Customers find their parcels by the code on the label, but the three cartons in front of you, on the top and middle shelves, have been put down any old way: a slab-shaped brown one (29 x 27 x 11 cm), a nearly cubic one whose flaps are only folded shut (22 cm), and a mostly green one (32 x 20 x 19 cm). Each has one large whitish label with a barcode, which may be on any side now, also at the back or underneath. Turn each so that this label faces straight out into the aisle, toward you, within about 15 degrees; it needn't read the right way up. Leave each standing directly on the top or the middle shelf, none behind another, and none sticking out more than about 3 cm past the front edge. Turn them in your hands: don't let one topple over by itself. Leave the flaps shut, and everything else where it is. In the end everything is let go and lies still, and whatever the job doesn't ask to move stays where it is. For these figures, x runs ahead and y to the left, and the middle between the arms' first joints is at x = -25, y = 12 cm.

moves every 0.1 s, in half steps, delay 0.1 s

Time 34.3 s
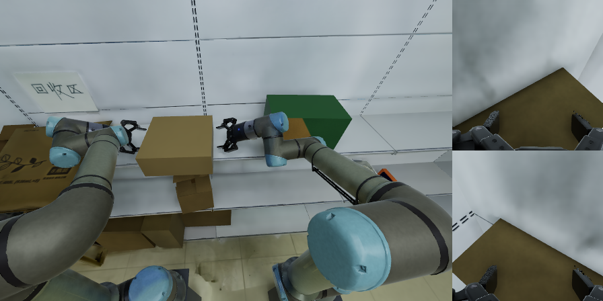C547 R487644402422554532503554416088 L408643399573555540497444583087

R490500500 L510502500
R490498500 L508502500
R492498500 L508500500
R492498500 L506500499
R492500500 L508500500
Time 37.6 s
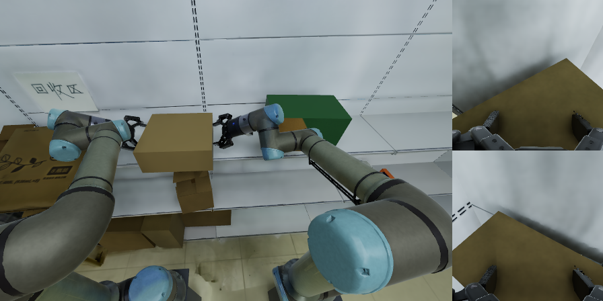C547 R482637401423558525504545411088 L413636397575557534495454589087

R499454496465492502500 L509462485463498491500
R501460496465492502500 L511464486463498491500
R500462498464494499500 L510466488463498491500
R500466500464494499500 L512468490463496491500
R500468502464494497500 L510472492463496489500
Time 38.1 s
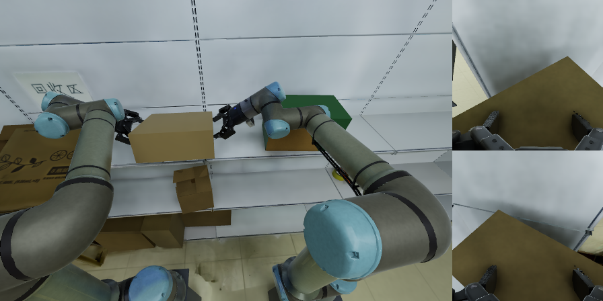C547 R483628401422563504509517402088 L415628394578559519491481598087

R502470500462494499500 L512474492463496489500
R500472498460494498500 L512476490461496489500
R500474498460496498500 L512476490459496488500
R498484500474496499500 L507486495473498493500
R496490499490498500500 L506494499487500495500
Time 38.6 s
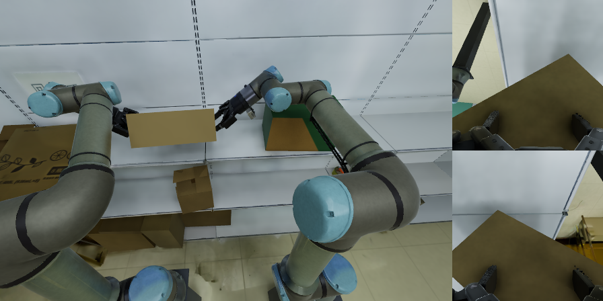C547 R485623401424562483512488401088 L416622392583556505487511599087

R496498499 L504502501
R496498499 L504500501
R496498497 L504500501
R496498497 L504500501
R496496497 L504500501
R496496497 L504500501
R496496497 L504500501
R497492495484500499500 L507494497485500495500
R499486494468498498500 L507488493469498490500
